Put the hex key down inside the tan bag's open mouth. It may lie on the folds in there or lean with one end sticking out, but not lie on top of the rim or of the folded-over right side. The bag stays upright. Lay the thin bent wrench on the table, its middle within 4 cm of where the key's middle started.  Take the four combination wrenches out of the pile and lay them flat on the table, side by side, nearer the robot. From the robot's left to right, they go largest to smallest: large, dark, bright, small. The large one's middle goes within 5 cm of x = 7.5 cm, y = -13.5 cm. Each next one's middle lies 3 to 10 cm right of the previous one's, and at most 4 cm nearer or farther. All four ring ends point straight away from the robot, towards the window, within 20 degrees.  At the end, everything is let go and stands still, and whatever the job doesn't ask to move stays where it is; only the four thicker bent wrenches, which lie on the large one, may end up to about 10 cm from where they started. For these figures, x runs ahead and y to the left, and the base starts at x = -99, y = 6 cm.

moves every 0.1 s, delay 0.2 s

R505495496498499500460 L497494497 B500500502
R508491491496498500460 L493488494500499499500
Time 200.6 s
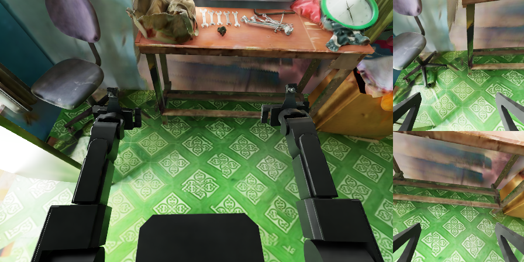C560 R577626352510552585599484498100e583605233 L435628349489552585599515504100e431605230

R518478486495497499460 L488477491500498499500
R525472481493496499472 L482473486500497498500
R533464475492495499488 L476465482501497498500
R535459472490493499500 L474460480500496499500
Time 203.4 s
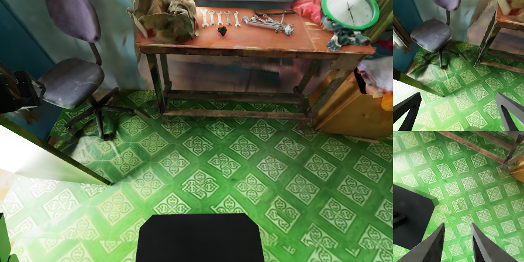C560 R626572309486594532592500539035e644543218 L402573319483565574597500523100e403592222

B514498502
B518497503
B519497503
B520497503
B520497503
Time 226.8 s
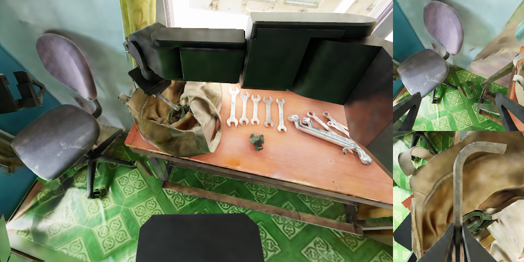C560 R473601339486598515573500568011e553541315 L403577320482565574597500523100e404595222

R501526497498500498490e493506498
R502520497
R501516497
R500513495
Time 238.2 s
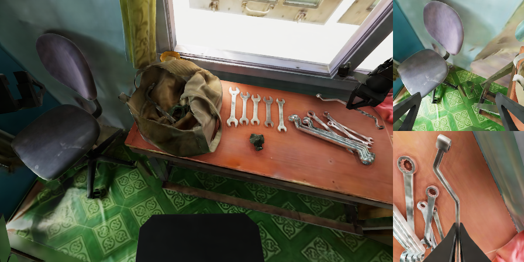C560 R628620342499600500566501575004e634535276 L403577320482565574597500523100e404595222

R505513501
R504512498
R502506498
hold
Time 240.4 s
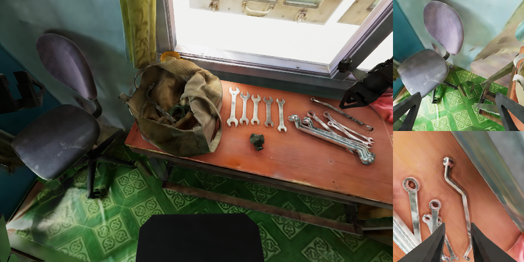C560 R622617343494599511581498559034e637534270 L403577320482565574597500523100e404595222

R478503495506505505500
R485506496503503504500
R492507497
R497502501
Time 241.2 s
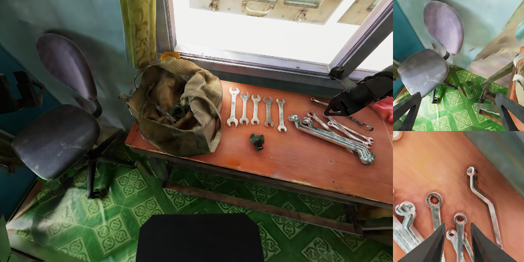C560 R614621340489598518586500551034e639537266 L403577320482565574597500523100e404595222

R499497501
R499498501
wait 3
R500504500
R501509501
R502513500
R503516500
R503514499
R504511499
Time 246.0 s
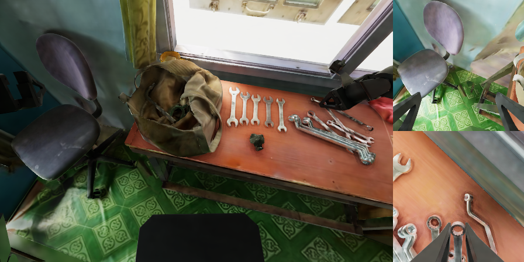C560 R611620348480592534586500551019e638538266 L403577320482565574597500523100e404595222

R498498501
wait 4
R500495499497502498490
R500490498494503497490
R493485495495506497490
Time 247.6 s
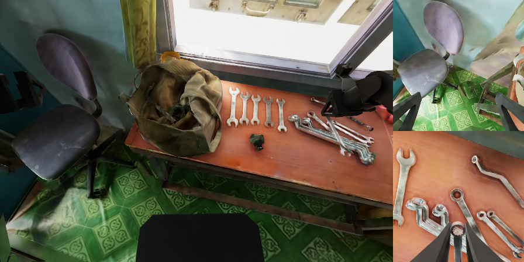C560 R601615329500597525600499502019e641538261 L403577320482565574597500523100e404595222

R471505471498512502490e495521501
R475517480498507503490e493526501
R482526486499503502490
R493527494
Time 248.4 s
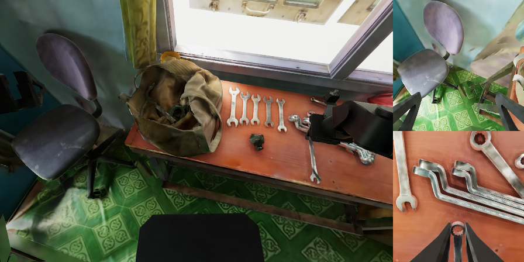C560 R591625316504598522598500481019e638549260 L403577320482565574597500523100e404595222

R501506500
R501504500
R501504500
R501504500
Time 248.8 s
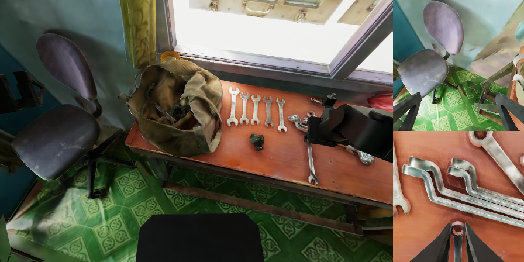C560 R591627316504598522598500481019e638550260 L403577320482565574597500523100e404595222

R501504500
R501504500
R501502500
hold
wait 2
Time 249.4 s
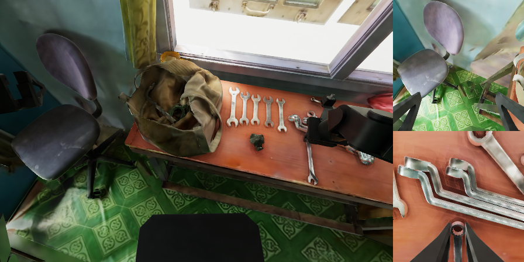C560 R592627316504598521598500480019e638550260 L403577320482565574597500523100e404595222

R500500500500500500514
R500500500500500500509
R500500500500500500508
hold
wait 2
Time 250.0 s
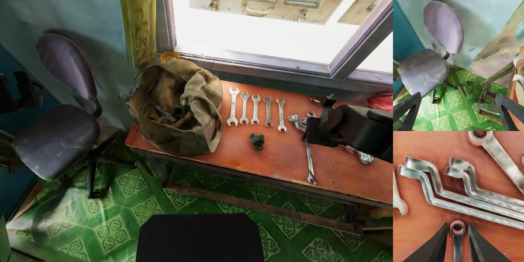C560 R592627316504598521598500480028e638550261 L403577320482565574597500523100e404595222

R500492500
R500485500499499500500
R504473502500493500500
R508463505501489500500
R521470503499486498500
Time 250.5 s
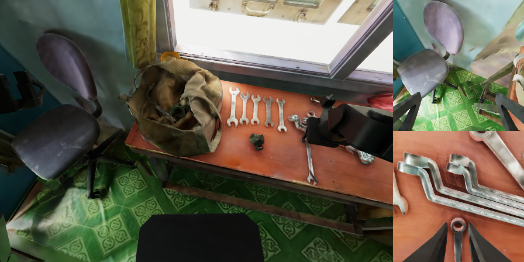C560 R591624316502598519599501484028e639548260 L403577320482565574597500523100e404595222

R524482502498482498500
R532493500497481497500
R543497502497481495500
R549498503496480495500
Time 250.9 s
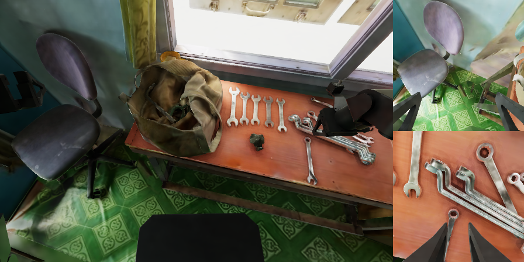C560 R596616317496599516599502513028e643538256 L403577320482565574597500523100e404595222

R550498505495478495500
R550498506496480495500
R548498505497482496500
R542498503497485496500
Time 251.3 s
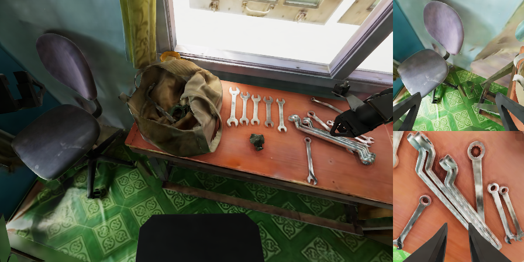C560 R610617318495600508587500549028e645531253 L403577320482565574597500523100e404595222

R539497504497488496500
R532499504498488497500
R528502504498489497500
R520512503498491498500
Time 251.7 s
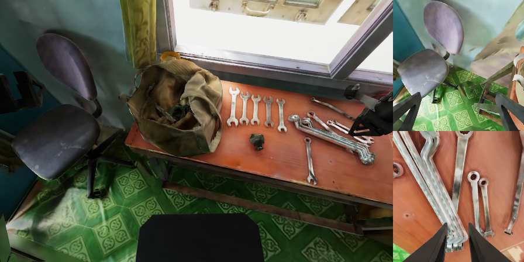C560 R624616318498600503573500569028e645530254 L403577320482565574597500523100e404595222

R512520505499494499500e496514509
R507519502499497499500e496514507
R503516500
R503507500
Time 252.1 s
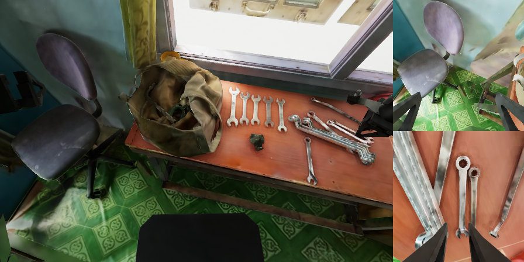C560 R629623319499600501565500576028e644532256 L403577320482565574597500523100e404595222

R501502499
hold
hold
R500501502500498500491
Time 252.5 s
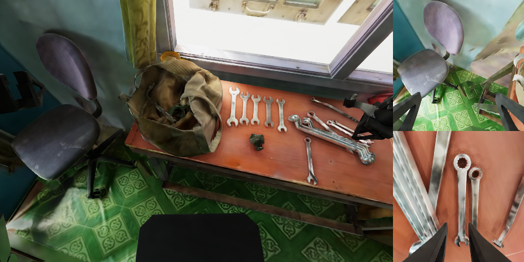C560 R630625319500600501565500576028e643535257 L403577320482565574597500523100e404595222

R500504504500497500491
R500506504
R501506503
R503505500
R502506499
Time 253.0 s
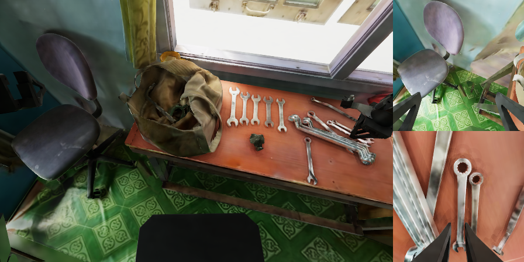C560 R629627321499600501563499578018e642536258 L403577320482565574597500523100e404595222

R501504499
R500502499
hold
hold
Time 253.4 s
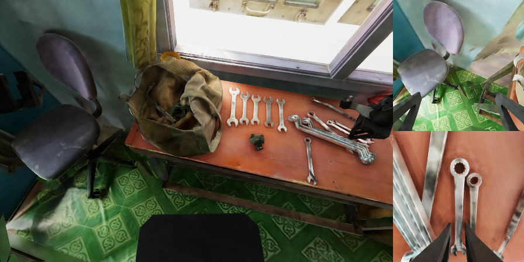C560 R629628321499600501563499578018e642536259 L403577320482565574597500523100e404595222

hold
R501501499500500499482
R501501499500500499482
R500501499499500500493
R500501499499500500493
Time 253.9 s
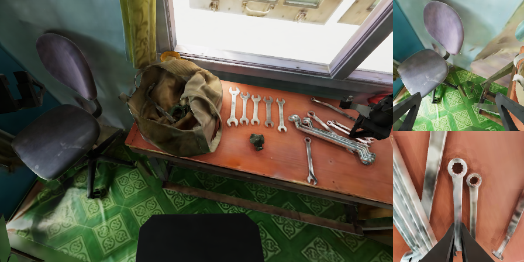C560 R630628321500600501563499578008e642536259 L403577320482565574597500523100e404595222

R500500500500500500493
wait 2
R500493499500501500493
R499485500500502500493
R497473500501504500493
R494462500502506501493
R489466497503510501493
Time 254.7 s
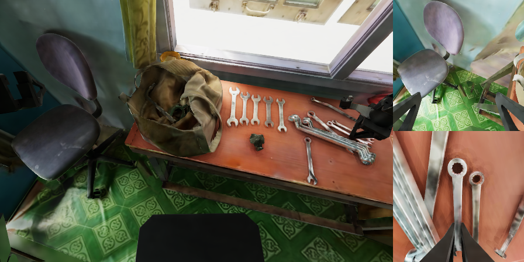C560 R629626319500600498567501575008e643535257 L403577320482565574597500523100e404595222

R482476495504513500493
R473486487502514501493
R469493481501515502493
R466494477501518501493
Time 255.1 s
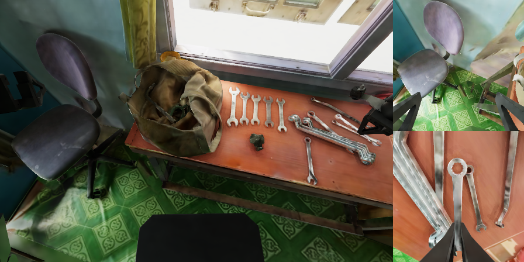C560 R625617317501600501582499557008e645530252 L403577320482565574597500523100e404595222

R463493475501521501493
R459492474501520502493
R459493475501520503493
R462492478501518503493
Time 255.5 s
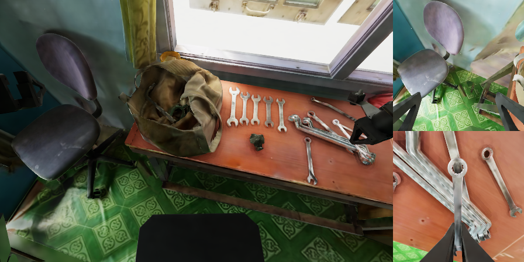C560 R615618307502600500597498524008e646530249 L403577320482565574597500523100e404595222

R465492480501516502493
R468494484502515502493
R467496485502512503493
R472506488501509503493e497521501
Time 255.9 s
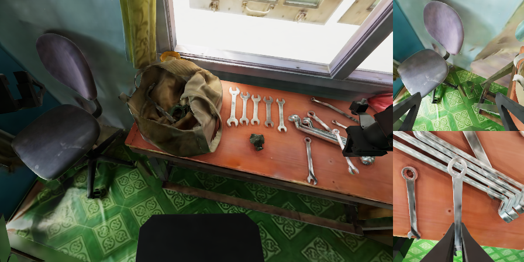C560 R606617298503600499600497492008e646533248 L403577320482565574597500523100e404595222

R477514491501507502493e496525501
R486519496501504502493
R491516500
R500511503
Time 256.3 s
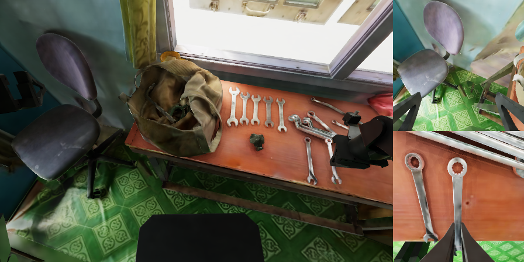C560 R597624293500600499598499481008e644540250 L403577320482565574597500523100e404595222

R503509503
R502503503
R501500503
R501500502
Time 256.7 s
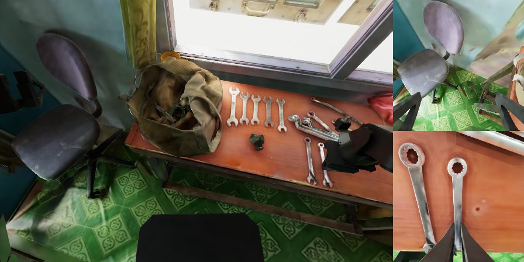C560 R597628293500600500598500481008e644543250 L403577320482565574597500523100e404595222

R501500502
R501499502
R501499502
R501499502
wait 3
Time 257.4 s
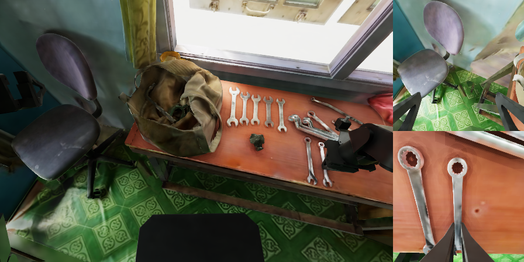C560 R598628294500600500598500481008e644543250 L403577320482565574597500523100e404595222

R500500500501500500515
R499499500501500500515
R499499499500500500512
hold
hold
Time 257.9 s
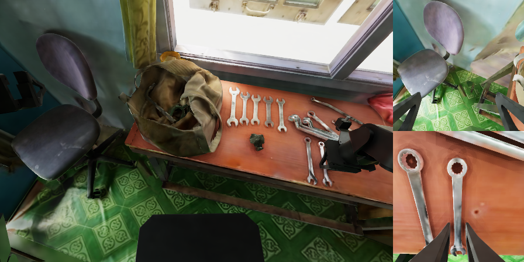C560 R598628294500600501598500480021e644543250 L403577320482565574597500523100e404595222

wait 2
R500492500
R500484500500498500500
R502473504500493500500
R508464511501490500500
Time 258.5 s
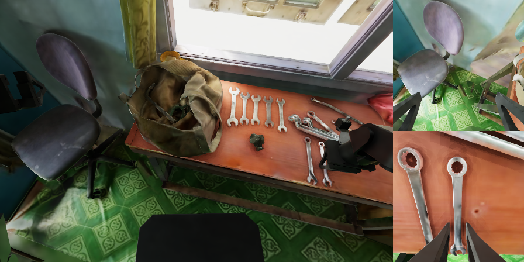C560 R597627293500600500598500481021e644542250 L403577320482565574597500523100e404595222

R518472516502486499500
R524485519502482499500
R534496522501481498500
R544499528501481496500
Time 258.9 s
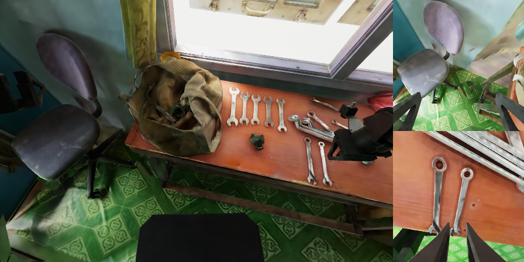C560 R598616298496600500600504506021e646535248 L403577320482565574597500523100e404595222

R549499530501480496500
R550499533502477497500
R551499532501480496500
R548500531501482497500
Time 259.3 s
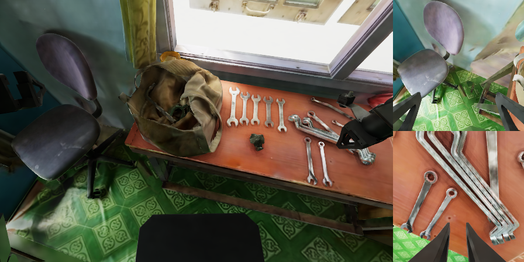C560 R611616309496600501589503545021e646531249 L403577320482565574597500523100e404595222

R538501528501484498500
R534501525501486498500
R530502521501487499500
R528503520501490499500
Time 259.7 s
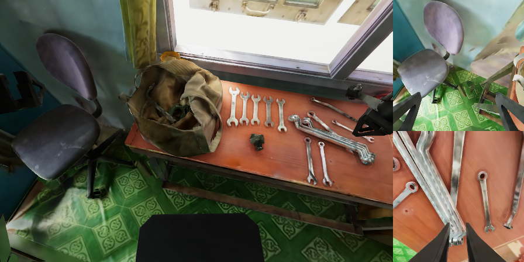C560 R624616319499600500572501570021e645532253 L403577320482565574597500523100e404595222

R521512514500493498500
R515520510500496498500e493516513
R508521504e494515508
R504517502500501501500
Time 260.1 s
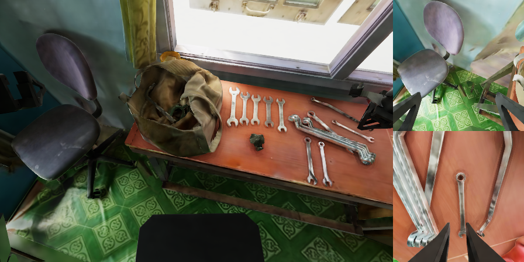C560 R632620325501600501560499580021e642535258 L403577320482565574597500523100e404595222

R505508499
R505502499
R503500499
R503500500
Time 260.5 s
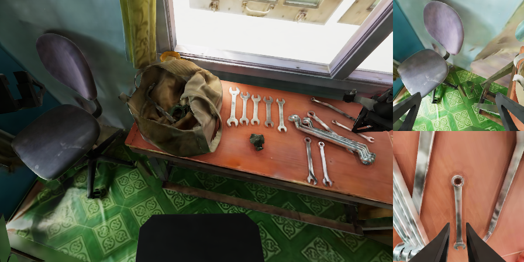C560 R632625325499600501560500580021e641539260 L403577320482565574597500523100e404595222

R503500500
R503500500
R503500500
R502501499
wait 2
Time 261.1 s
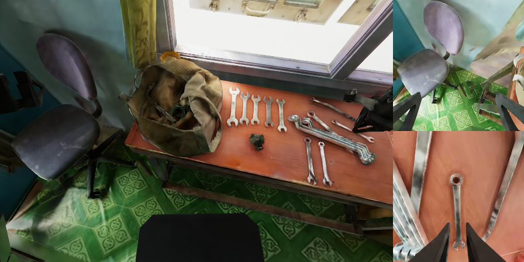C560 R632625325500600501561499580021e641539260 L403577320482565574597500523100e404595222

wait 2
R500504500
R500508500500499500500
R499509500
R498508500499498500500
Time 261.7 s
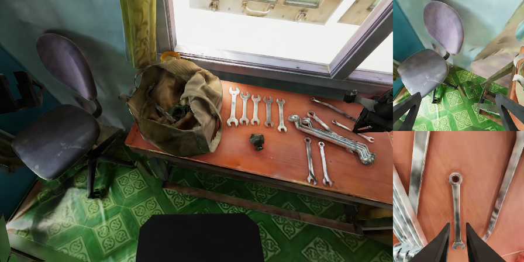C560 R633626325500600501560499580021e641539260 L403577320482565574597500523100e404595222

R499505499
R499503499
hold
hold
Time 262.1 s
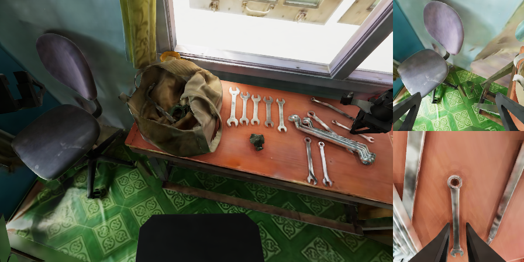C560 R633628326500600501559499581021e640540261 L403577320482565574597500523100e404595222

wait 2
R499501499500500500479
R500501499500500500479
R500500499500500500493
R500500499500500500494
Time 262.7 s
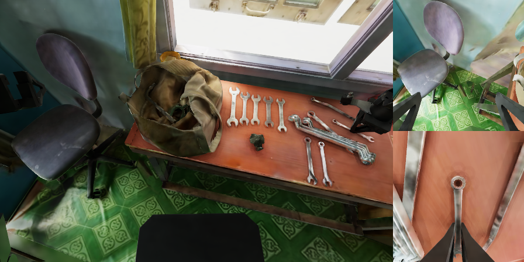C560 R633628326500600501559499581007e640540261 L403577320482565574597500523100e404595222

R500500499500500500494
R500500499500500500494
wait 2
R500492499500501500494
R500485500500502500494
R497473500500505501494
R497463500501508500494
R492469496503511499494
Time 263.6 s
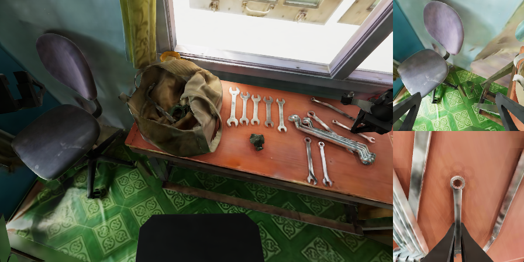C560 R632625323499600498563502578007e641539259 L403577320482565574597500523100e404595222

R484475494504514500494
R477486485502514501494
R475495479501515502494
R472495475501519502494
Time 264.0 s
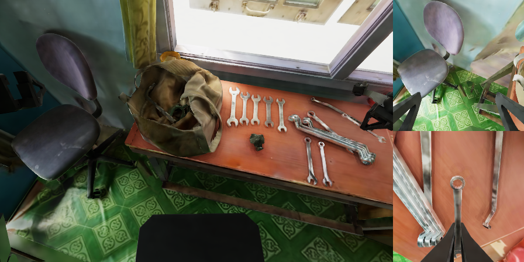C560 R629618320501600500580499560007e645534253 L403577320482565574597500523100e404595222

R470492473501523501494
R467492471501522501494
R465493472501521502494
R467493475501519502494
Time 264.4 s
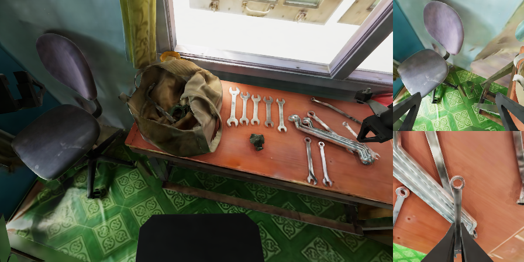C560 R622618308502600500597498526007e647531246 L403577320482565574597500523100e404595222

R471492477501517502494
R474493481501515502494
R478495483501514501494
R480504486501512502494
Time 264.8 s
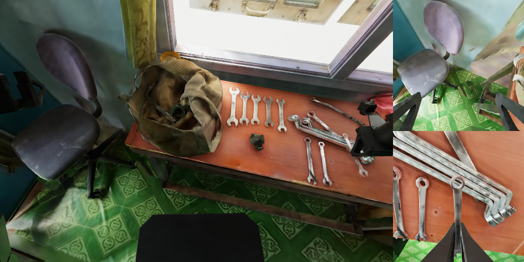C560 R613618298501600499600499495007e647530244 L403577320482565574597500523100e404595222

R481514488501509502494
R487519494501505502494
R488519500e497520501
R496514503e498516500
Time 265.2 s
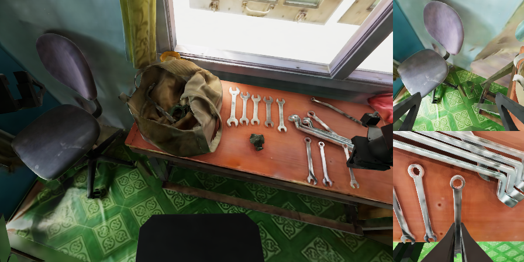C560 R609623292502600500598499480007e647533244 L403577320482565574597500523100e404595222

R501511505
R503504506
R502500505
R501500504
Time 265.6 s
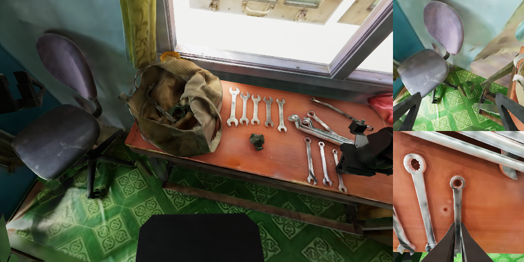C560 R607628292500600500598500481007e646538244 L403577320482565574597500523100e404595222

R501500504
R501500504
R501500504
R501500504
R501500502
R501499502
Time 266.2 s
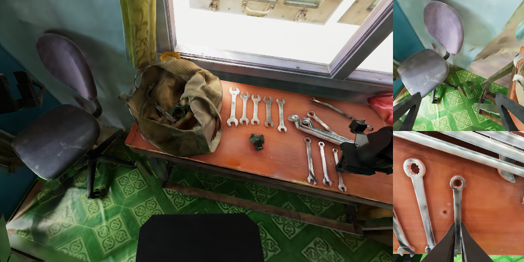C560 R607628292500600500598500480007e646538244 L403577320482565574597500523100e404595222

R500500501
hold
R500500501500500500518
R500499501500500500518
R500499501500500500514
R503498501
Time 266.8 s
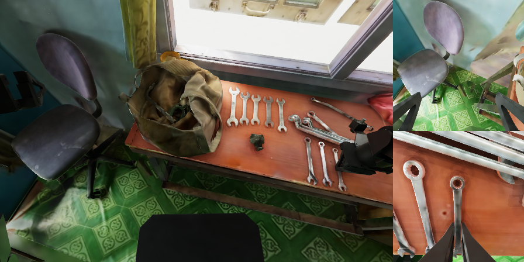C560 R606628293499600500598501481022e646538244 L403577320482565574597500523100e404595222

R503498501
R503498501
R503492501
R503485500500499499500
R501474504501496500500
R500464509502493499500
